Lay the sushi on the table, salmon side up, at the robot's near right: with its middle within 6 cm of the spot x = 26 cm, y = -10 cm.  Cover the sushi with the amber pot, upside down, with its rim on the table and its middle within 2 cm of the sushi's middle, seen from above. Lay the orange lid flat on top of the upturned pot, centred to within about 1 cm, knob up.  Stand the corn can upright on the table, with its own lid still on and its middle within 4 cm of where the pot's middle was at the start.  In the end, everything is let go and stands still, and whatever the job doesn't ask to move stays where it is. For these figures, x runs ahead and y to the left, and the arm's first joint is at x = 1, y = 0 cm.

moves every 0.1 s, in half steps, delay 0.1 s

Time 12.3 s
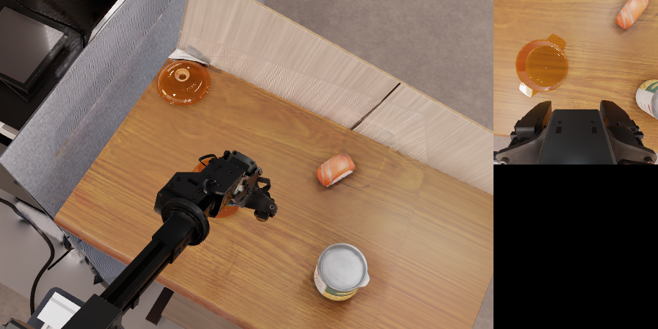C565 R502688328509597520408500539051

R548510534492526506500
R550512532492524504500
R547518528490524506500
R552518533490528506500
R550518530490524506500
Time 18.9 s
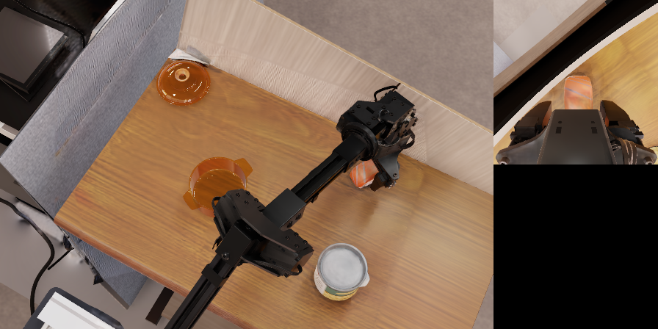C565 R548711350497600498460501592051

R504520498
R504520498
R504512498
R504512498
R504516498
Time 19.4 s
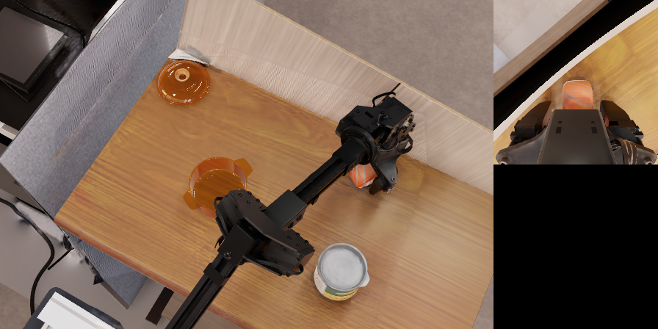C565 R548714350497600498460501592051

R504518498
R504516498
R502514498
R504516500
R500500500500500500500
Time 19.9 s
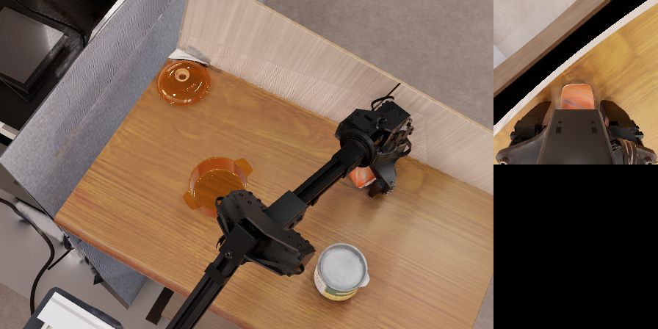C565 R548716350497600498460501592051

R500500500
R502506498
R500506498
R502506498500498498460
R500506498500498498460
R502502498500498498464
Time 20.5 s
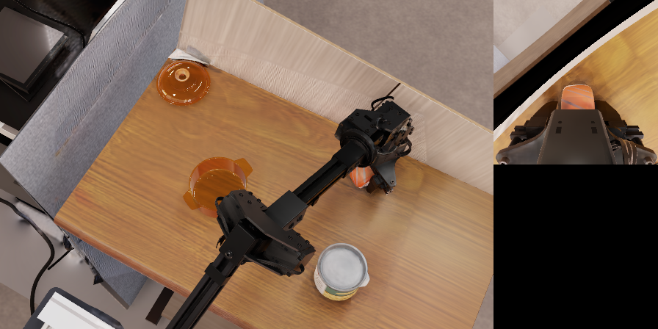C565 R548716350498600498460500592029

R502504498498498500472
R502504500500500500472
R500502500500500500472
R500504498
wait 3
R502490500
R502476502500498498490
R494466496
R487454489
R467446472498496500490
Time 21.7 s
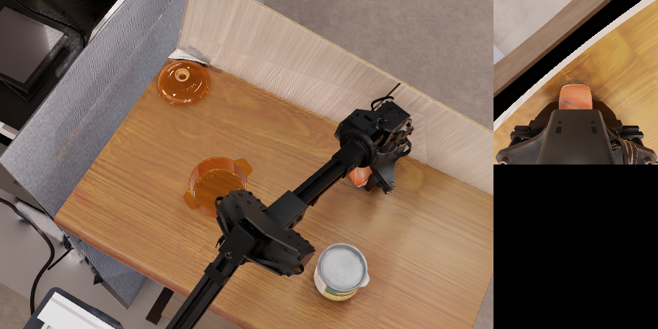C565 R547716349497600498460501592030

R452436458
R450438456504498494490
R452444458506498492490
R454450458506496492490
R454454456508498492490
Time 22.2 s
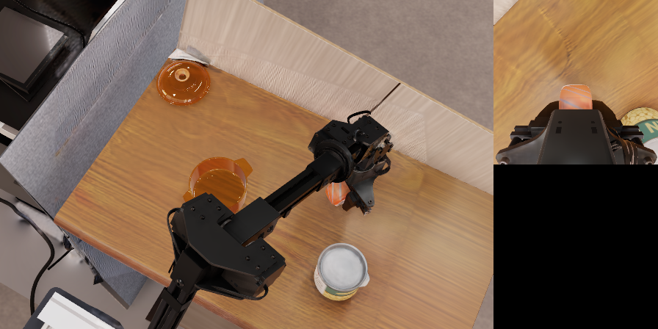C565 R536706337496600497460501592030

R454458456509498490490
R454460456509498490490
R454468454509498490490
R452478452507498490490
R452482452508496492490
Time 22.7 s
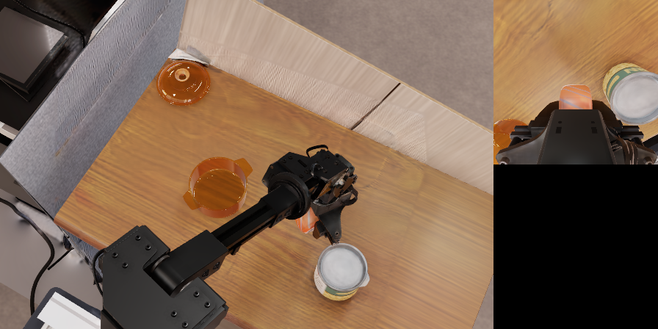C565 R524700325502600502461499592030

R454500456504498496490
R456516458502498498490
R460522462500498500490
R469528472496498502490
R477530481494498504490
